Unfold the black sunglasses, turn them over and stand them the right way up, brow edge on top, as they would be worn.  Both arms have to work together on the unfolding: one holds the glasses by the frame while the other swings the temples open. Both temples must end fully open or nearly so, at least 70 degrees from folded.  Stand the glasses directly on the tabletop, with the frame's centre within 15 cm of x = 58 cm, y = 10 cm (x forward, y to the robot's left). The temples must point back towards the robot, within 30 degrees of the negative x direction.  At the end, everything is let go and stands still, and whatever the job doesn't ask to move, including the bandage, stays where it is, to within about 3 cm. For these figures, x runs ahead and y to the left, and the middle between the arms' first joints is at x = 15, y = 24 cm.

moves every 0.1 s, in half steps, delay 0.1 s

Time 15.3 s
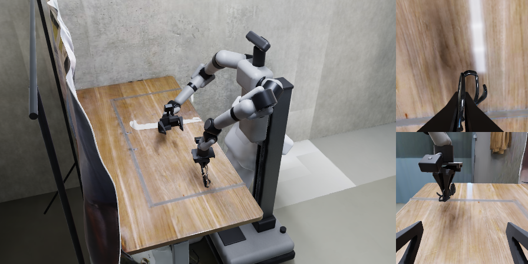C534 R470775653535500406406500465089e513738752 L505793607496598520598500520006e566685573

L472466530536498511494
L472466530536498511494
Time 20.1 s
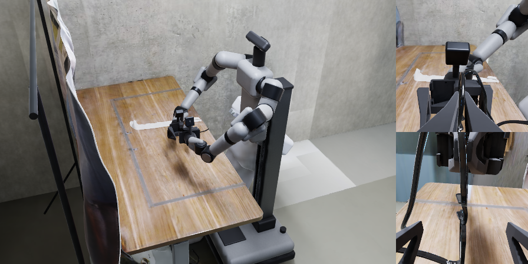C534 R484779643534500406406494466089e516742752 L484760644475500597597499525006e557707573

R514514509
R514520509
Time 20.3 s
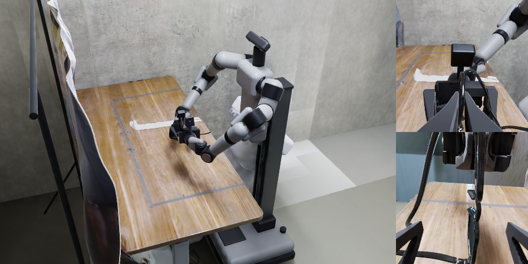C534 R485779644534499406406494466089e516742753 L484760644475500597597499525006e557707573

R512518509
R505518508
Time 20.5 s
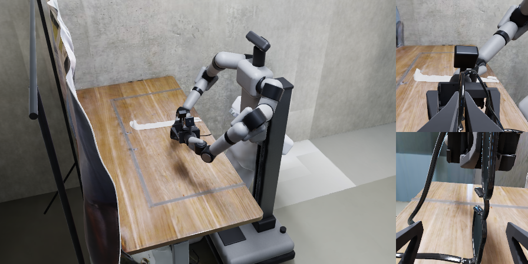C534 R487781644535499406406494465089e517742753 L484760644475500597597499525006e557707573

R500518506
R498514506
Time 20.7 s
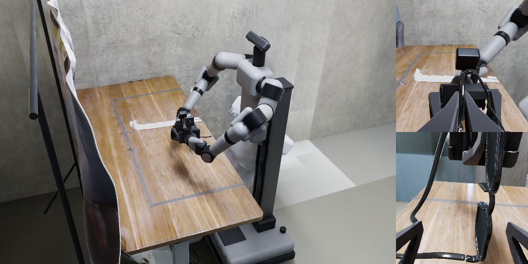C534 R487782645534499406406494466089e517742753 L484760644475500597597499525006e557707573

R495502502
R492488499
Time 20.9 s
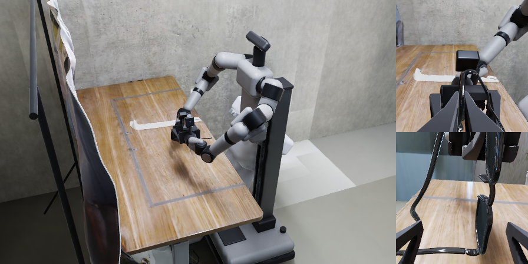C534 R487783645534500406406494466089e517743753 L484761644475500597597499525006e557707573

R490478498
R490472498
